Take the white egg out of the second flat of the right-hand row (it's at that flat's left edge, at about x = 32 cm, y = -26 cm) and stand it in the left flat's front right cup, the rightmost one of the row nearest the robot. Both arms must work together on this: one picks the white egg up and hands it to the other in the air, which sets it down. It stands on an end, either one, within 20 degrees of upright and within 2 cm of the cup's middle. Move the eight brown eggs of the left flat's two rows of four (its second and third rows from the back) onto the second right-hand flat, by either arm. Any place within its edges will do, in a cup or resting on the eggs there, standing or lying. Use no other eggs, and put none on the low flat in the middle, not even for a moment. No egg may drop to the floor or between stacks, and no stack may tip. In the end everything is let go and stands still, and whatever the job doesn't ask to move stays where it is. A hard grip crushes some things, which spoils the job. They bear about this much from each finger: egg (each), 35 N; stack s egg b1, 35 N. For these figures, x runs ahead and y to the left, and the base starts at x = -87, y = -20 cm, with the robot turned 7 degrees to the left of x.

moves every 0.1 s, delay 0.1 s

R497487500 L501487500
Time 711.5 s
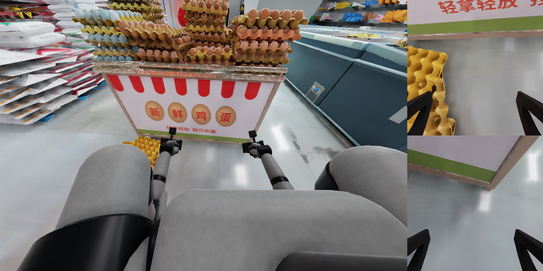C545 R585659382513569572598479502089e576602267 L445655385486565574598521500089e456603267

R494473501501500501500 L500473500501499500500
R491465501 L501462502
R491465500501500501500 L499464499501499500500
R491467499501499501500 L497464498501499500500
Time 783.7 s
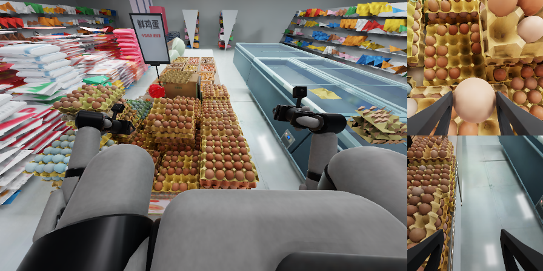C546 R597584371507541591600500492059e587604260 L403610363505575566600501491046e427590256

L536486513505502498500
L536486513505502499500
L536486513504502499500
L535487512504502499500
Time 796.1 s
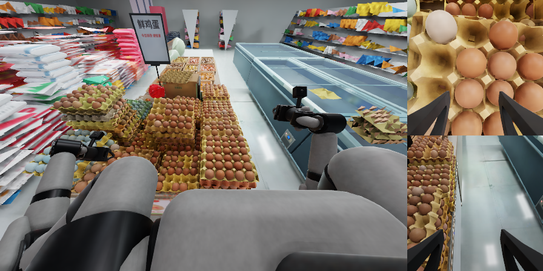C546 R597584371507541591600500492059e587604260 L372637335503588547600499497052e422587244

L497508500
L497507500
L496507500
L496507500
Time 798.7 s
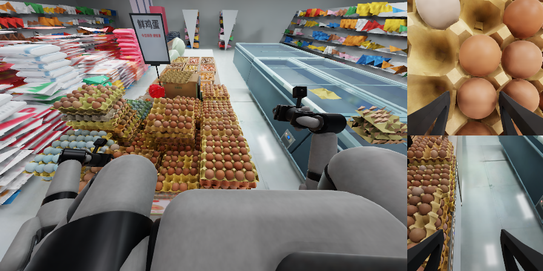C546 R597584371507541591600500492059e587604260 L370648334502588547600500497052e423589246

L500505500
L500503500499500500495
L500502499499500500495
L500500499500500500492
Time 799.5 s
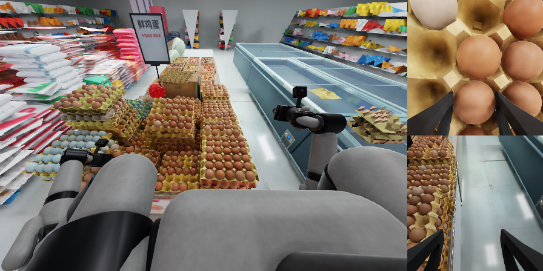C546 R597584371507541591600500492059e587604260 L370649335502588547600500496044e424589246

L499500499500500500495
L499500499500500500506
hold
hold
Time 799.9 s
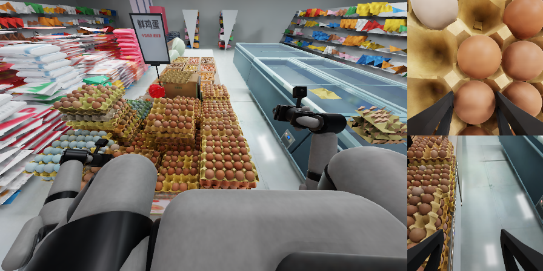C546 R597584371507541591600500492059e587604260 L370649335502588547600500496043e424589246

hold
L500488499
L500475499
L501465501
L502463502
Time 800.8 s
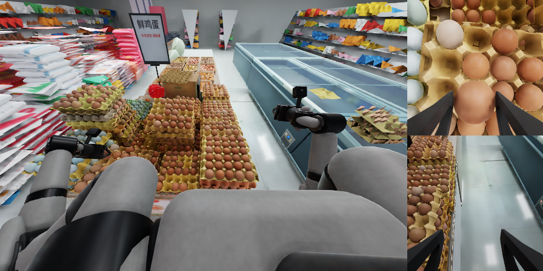C546 R597584371507541591600500492059e587604260 L372630337500587549600501497044e421586244

L531483519505502498500
L530485519505502498500
L532484521506502498500
L531484521505502499500
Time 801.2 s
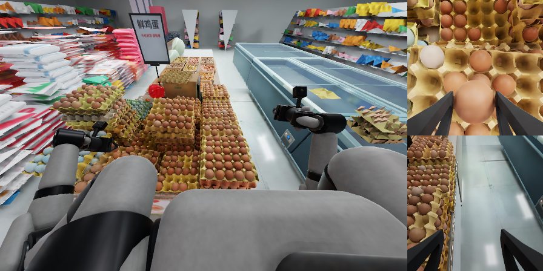C546 R597584371507541591600500492059e587604260 L382624343502584555600500495044e423588245

L532484521505502498500
L531483521506502498500
L530482520506502499500
L532484520505502499500
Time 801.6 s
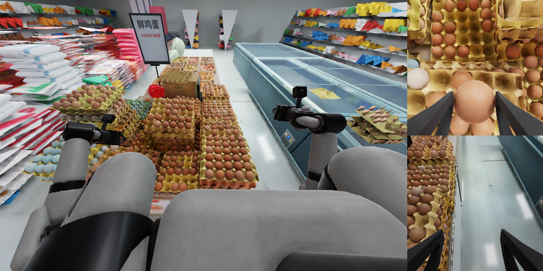C546 R597584371507541591600500492059e587604260 L393618351503580560600501494044e426590248

L533484520505502498500
L533483520505502498500
L532483519505502498500
L533484519505503499500
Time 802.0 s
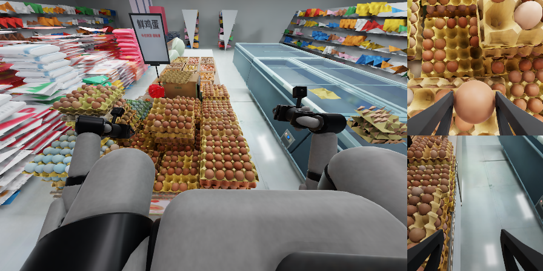C546 R597584371507541591600500492059e587604260 L404612358505576565600500492044e429593252

L533485518505502499500
L534485518505502499500
L534485517505502499500
L533486516505502499500
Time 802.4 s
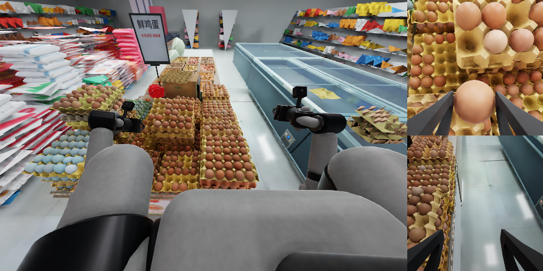C546 R597584371507541591600500492059e587604260 L417607365508571570599500489044e433595257

L533487516504502499500
L534487515504502499500e508501513
L535486515504502499500e508501513
L536487514504503499500
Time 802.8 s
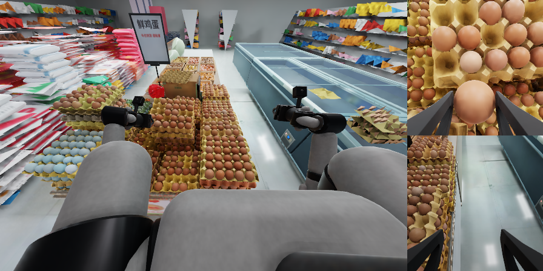C546 R597584371507541591600500492059e587604260 L429603371509567573599500488044e438597262

L537489514504503499500
L536489513503503499500
L535490512503503499500
L535489512504502499500
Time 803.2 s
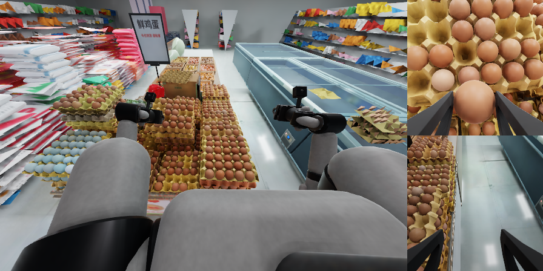C546 R597584371507541591600500492059e587604260 L443600376512564576599499484044e443599267

L536490512504502500500
L537491511503503499500
L536490511503503499500
L535490511503502500500
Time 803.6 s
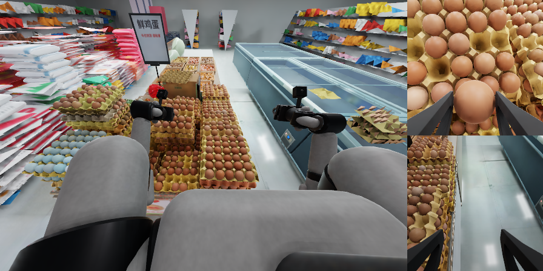C546 R597584371507541591600500492059e587604260 L456598380515561578598499482044e449600271

L537492511503502499500e511498511
L536493511503502499500e510498510
L537493510503503499500
L538493510503503499500
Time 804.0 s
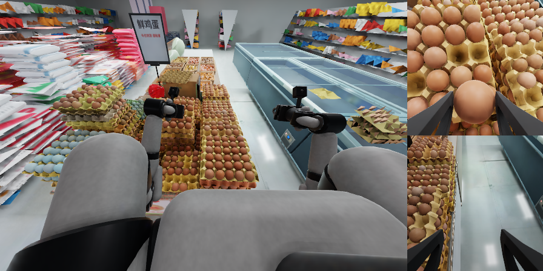C546 R597584371507541591600500492059e587604260 L470596384517559579598499480044e455600275

L537495510503502499500
L537497509502502500500
L537500507
L536500507
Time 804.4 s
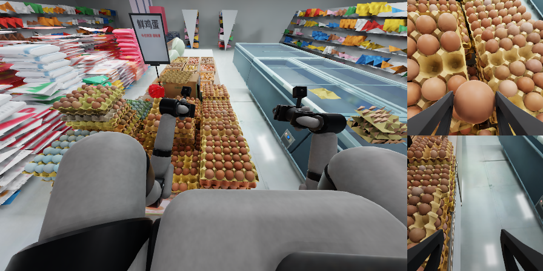C546 R597584371507541591600500492059e587604260 L484597387518558579597500478044e462600279

L536504506501502499500
L536506505500502500500
L535508503499501500500
L535509502499501500500
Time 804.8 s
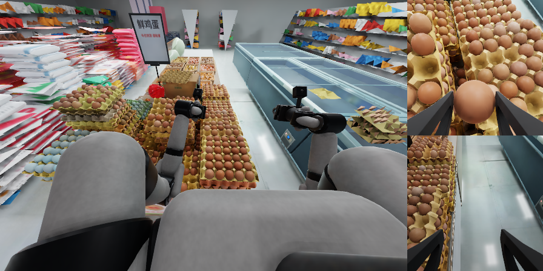C546 R597584371507541591600500492059e587604260 L498601389519559578597500476044e470600280

L533512501499501500500e530503499
L532516499498500500500e532504497
L535520496496501499500
L533519496496501500500
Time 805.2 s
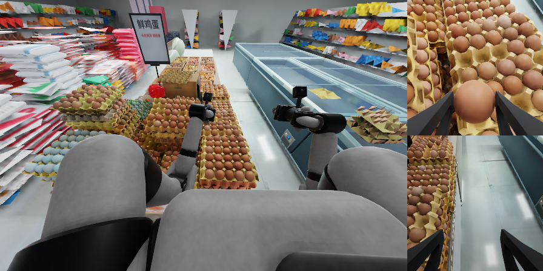C546 R597584371507541591600500492059e587604260 L510607389518562577597501477044e480601280

L528518497497500500500
L529519497497499500500e529500494
L528519496497500500500e531500494
L528515496497501498500
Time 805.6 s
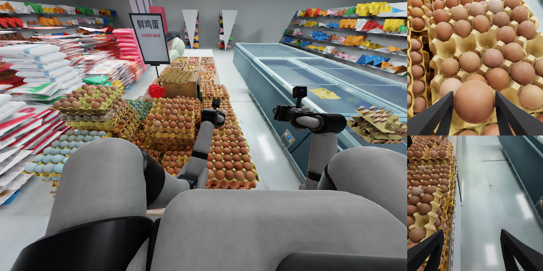C546 R597584371507541591600500492059e587604260 L520616387515566573598502478044e489601279

L522511498498501499500
L513504499
L510502500500500500500e514498497
L510504500e517498496
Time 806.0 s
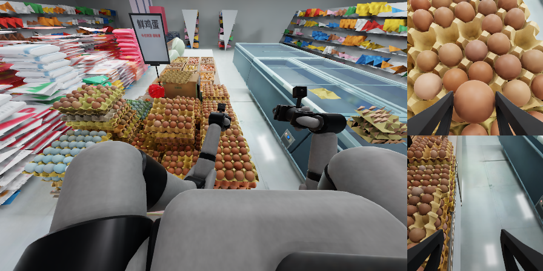C546 R597584371507541591600500492059e587604260 L526621386515569571598501478044e495600278

L516504498499502498500
L514503498
L510501500
L510501500500500499500
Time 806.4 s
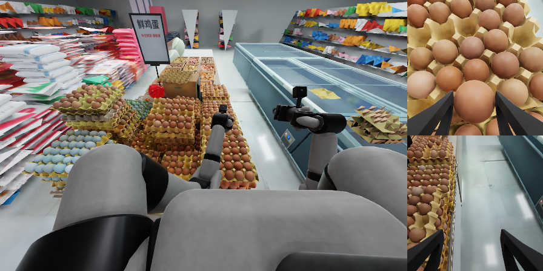C546 R597584371507541591600500492059e587604260 L529624386515570570598501478044e499600277

L510502500e511497498
L509501500500501500500
L508499500
L506497500
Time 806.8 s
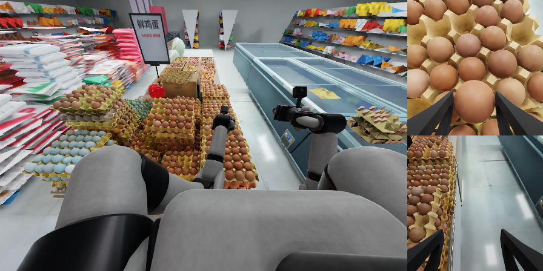C546 R597584371507541591600500492059e587604260 L531625385514571569598501479044e501599276

L505496501
L505497500
L505497500
L504497501
L503497501
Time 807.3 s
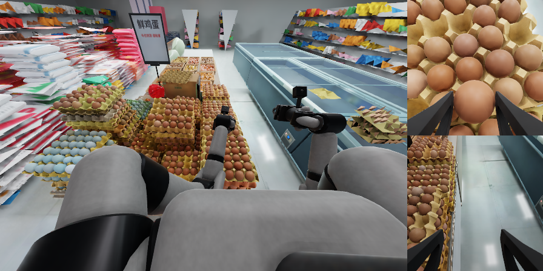C546 R597584371507541591600500492059e587604260 L531625385515571569598501478044e501599276

L502498500
L501498500
hold
hold
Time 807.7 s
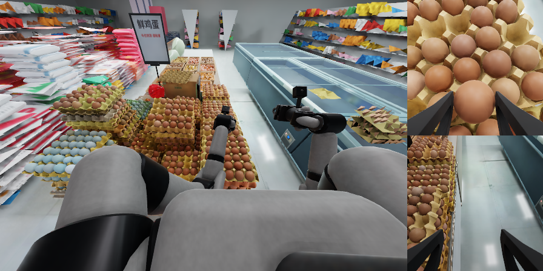C546 R597584371507541591600500492059e587604260 L532625385516571569597500478044e502599276

hold
L500509500
L500518499
L499522499
L497523498
L498517499
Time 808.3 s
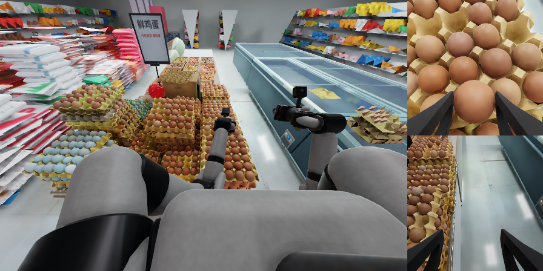C546 R597584371507541591600500492059e587604260 L533629386516570570597500477044e502600276

L499513500
L498510500
L497508499e505501497
L498505499500499500514e505500497
